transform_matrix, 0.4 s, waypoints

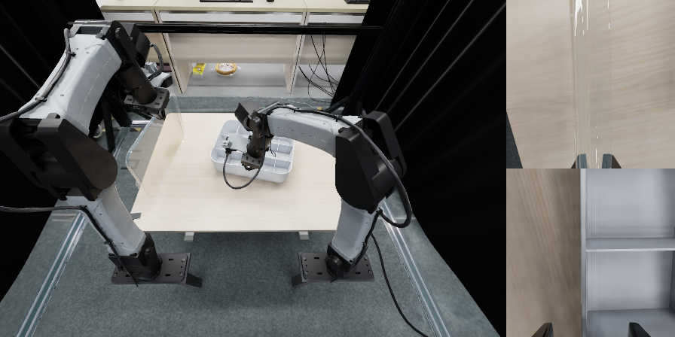R 313 -14 104, 12 23 -97, 97 -21 7, 34. L 390 257 249, 25 -1 -97, -18 -98 -4, 8. Camera -83 -15 647, 57 -2 -82, -1 -100 1
right matrix: 0.191 0.974 0.121 0.313 0.950 -0.214 0.227 -0.014 0.247 0.072 -0.966 0.104; gripper: 0.034
left matrix: 0.951 -0.180 0.249 0.390 -0.183 -0.983 -0.011 0.257 0.247 -0.035 -0.968 0.249; gripper: 0.008

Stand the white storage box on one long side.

right matrix: 0.207 0.971 0.117 0.316 0.947 -0.229 0.227 -0.006 0.247 0.064 -0.967 0.062; gripper: 0.035
left gripper: 0.000
